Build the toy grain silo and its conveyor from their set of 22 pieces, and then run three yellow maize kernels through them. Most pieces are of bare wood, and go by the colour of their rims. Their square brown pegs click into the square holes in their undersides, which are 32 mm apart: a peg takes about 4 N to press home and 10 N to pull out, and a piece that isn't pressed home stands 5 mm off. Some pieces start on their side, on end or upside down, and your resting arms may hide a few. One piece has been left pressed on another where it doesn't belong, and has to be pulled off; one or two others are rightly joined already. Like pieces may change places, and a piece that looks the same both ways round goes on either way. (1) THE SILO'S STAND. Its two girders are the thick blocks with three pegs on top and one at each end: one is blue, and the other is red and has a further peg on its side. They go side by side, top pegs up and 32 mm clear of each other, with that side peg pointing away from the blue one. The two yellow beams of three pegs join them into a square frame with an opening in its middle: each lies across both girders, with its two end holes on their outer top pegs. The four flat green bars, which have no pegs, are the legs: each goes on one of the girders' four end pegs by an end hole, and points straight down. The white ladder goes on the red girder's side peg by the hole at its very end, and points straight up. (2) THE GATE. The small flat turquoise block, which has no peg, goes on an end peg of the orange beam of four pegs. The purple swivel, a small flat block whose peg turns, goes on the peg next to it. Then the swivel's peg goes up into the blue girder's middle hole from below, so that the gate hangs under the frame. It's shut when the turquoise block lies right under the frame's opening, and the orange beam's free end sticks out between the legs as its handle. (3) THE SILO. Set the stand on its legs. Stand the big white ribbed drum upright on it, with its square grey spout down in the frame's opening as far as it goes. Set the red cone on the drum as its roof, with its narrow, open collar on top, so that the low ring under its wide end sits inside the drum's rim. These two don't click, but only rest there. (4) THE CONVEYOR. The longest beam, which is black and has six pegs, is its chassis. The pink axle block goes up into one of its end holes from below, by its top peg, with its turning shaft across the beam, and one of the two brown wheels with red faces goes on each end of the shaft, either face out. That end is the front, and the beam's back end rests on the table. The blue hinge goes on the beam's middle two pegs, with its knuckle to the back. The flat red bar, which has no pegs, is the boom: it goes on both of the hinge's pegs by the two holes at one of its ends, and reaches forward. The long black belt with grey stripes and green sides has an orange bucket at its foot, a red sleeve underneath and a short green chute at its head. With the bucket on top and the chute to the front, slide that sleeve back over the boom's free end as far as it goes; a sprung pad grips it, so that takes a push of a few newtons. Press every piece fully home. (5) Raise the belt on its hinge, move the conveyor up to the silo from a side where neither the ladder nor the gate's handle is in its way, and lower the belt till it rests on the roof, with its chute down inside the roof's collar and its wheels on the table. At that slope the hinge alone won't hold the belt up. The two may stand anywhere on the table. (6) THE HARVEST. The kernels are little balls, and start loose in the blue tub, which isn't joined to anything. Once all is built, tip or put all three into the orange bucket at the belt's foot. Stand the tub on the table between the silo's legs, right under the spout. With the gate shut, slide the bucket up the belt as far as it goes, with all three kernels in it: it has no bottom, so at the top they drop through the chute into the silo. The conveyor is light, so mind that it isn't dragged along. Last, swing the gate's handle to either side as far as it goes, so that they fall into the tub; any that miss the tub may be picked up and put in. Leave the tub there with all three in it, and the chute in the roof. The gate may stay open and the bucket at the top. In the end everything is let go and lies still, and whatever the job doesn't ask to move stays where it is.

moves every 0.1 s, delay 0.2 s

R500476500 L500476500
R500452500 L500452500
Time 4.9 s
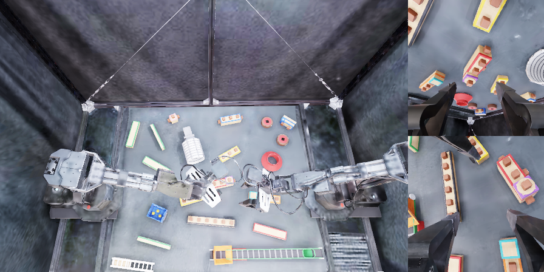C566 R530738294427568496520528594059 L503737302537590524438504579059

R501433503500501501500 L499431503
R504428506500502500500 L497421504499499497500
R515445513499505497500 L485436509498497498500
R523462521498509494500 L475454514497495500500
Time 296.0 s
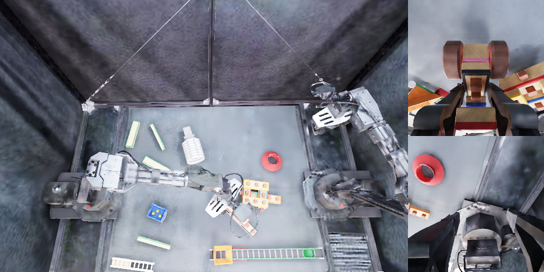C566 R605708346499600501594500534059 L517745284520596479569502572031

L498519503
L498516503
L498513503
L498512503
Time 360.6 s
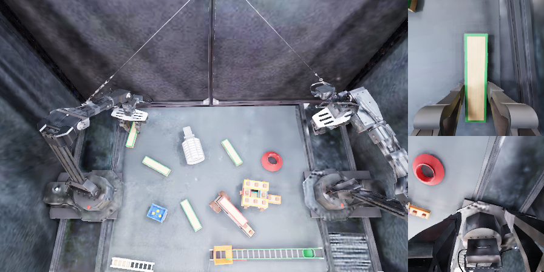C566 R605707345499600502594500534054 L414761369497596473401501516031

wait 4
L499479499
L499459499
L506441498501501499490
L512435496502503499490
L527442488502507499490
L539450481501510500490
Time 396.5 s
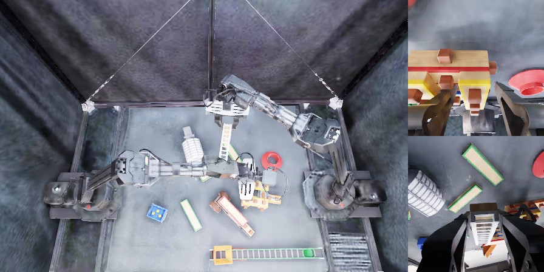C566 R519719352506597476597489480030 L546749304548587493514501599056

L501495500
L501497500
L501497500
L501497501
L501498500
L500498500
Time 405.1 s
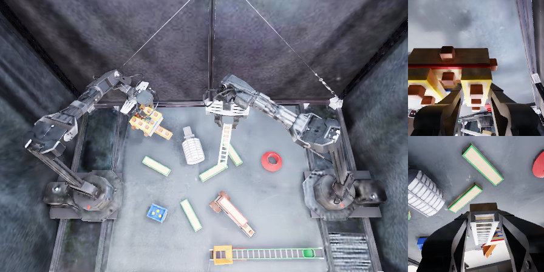C566 R519719352506597476597489480030 L439732378542588480550496587031

L498526491493499501490
L498524491493499501490
L498523491493500501490
L498523490493500501490
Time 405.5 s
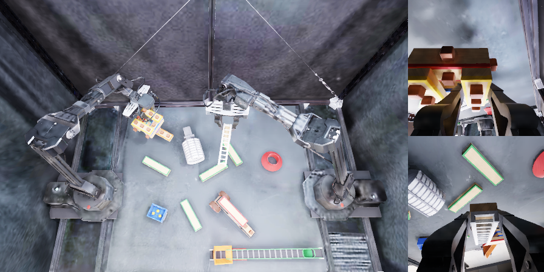C566 R519719352506597476597489480030 L439737378542588480550496587031

L498522490494500500490
L498521490494500500490
L498519490494500500490
L497517490493499501490
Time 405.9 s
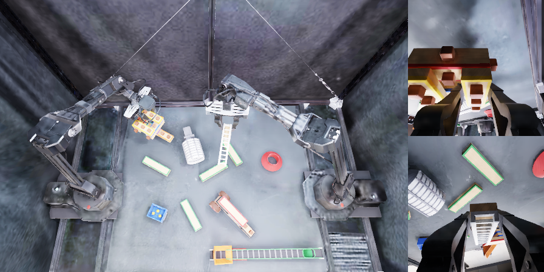C566 R519719352506597476597489480030 L439741378542588480550496587031

L496514490493499501490
L497513490494499501490
L497514489493500501490
L497513490493500501490
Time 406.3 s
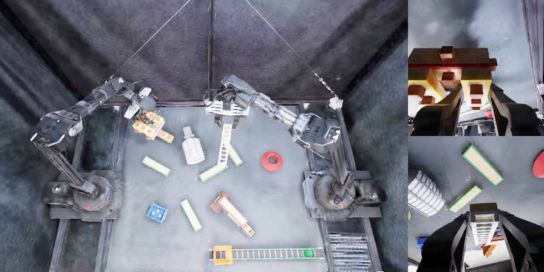C566 R519719352506597476597489480030 L439742378542588479550496586031

L497510492495499500490
L498505495
L499503498
hold
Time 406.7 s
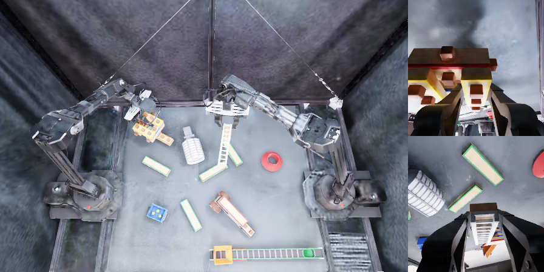C566 R519719352506597476597489480030 L439744376542587476550500587031

hold
hold
hold
L500503500
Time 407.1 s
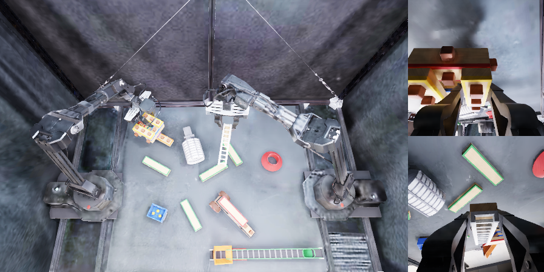C566 R519719352506597476597489480030 L439745376542587475549501587031

L500505500
L500506500
L500506500
L500506500
L501507500
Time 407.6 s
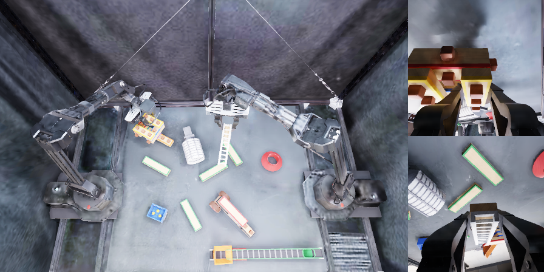C566 R519719352506597476597489480030 L438747376542587475549501587031

L500504500
L501503500
L500500500
hold
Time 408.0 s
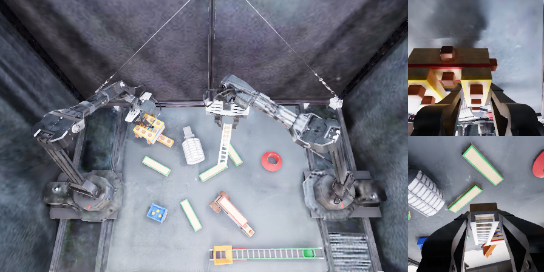C566 R519719352506597476597489480030 L439748376543587475549501587031

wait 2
L501501500500500500526
L500501500500500500526
L501498502501500500522
L502496504502500499500
L495483507
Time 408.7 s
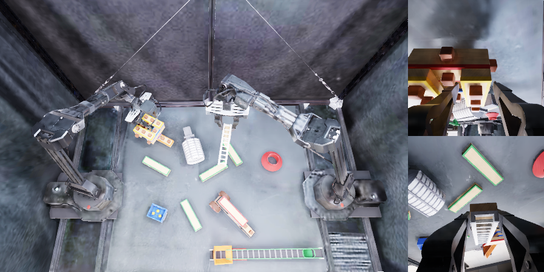C566 R519719352506597476597489480030 L439748376543587475549501587053

L488470511
L484459513503500502500
L483455514505500505500
L493467506508500510500
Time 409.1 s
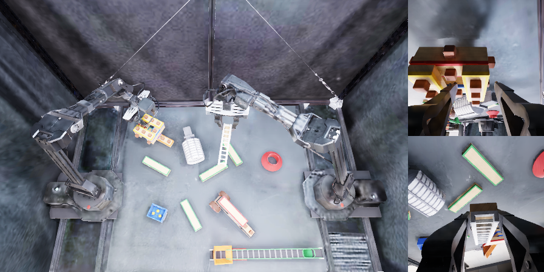C566 R519719352506597476597489480030 L436744377543587475550501587056

L500479498510500515500
L508485495512501517500
L512486495513502518500
L510486497513502517500
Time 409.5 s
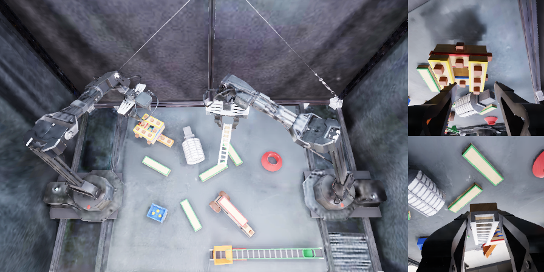C566 R519719352506597476597489480030 L433735378530593480547503588056

L510485498513502517500
L510483500514502517500
L511484499514502517500
L511483499514502517500
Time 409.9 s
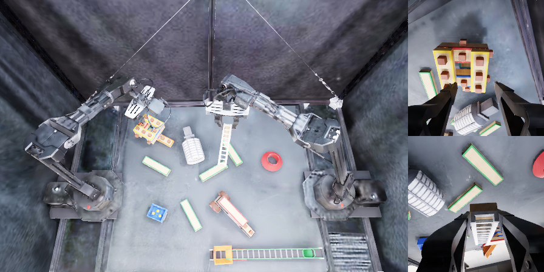C566 R519719352506597476597489480030 L436733376508599491548504588056

L510483499514502517500
L508489501512501515500
L506497502510501513500
L504501503507501509500
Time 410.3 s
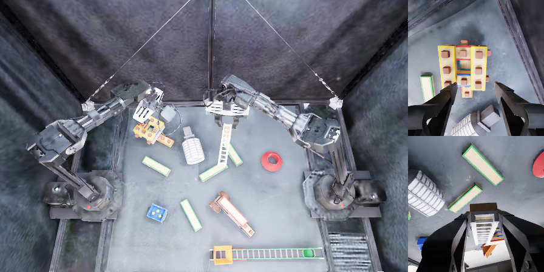C566 R519719352506597476597489480030 L440729374486599505548502588056

L503498504505501505500
L503497504503501502500
L504496504
L503496503
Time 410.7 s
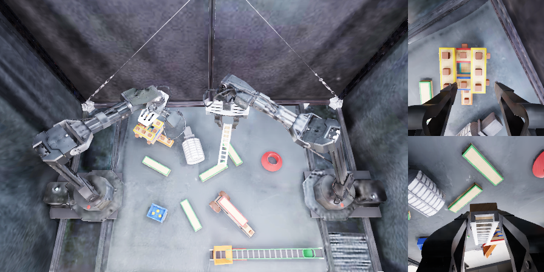C566 R519719352506597476597489480030 L441730373476597510548503588056

L503496503
L503497502
L502498501
L501498501
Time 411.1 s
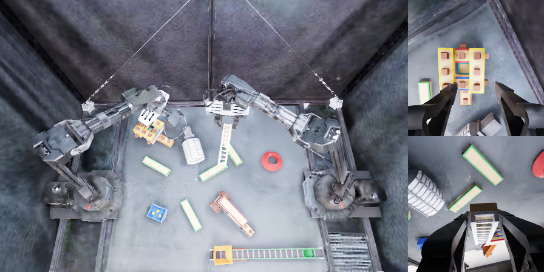C566 R519719352506597476597489480030 L441729374476596512548502587056

hold
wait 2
L496515500
L492527500499500501500
L490530499
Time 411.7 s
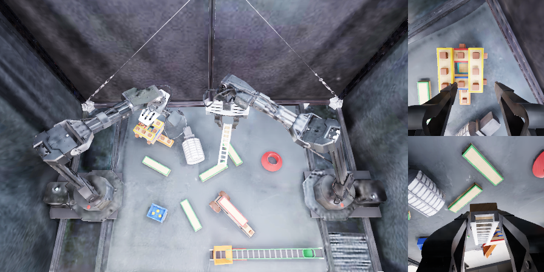C566 R519719352506597476597489480030 L441729374476596512549501587056

L489530500
L488528501
L488526501
L490520501
